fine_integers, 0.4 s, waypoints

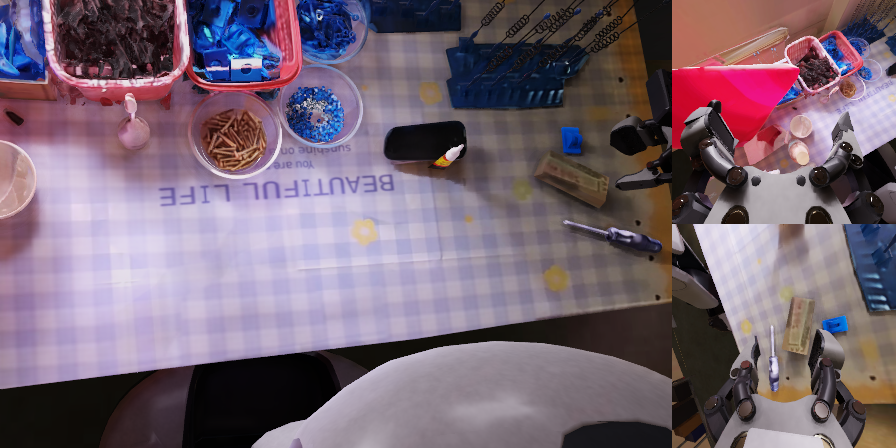R 360 -386 101, -14 61 -78, 91 -24 -35, 66. L 353 443 349, 76 -31 -57, -39 -92 -2, 121. Camera 141 202 846, 17 -25 -95, -3 -97 25
35957,-38587,10148,-20549,-14158,-3154,6592,35317,44319,34868,25828,-5365,13638,12060

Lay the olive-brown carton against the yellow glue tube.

36208,-41415,9159,-20835,-14473,-2277,6592,35317,44319,34868,25828,-5365,13638,12060
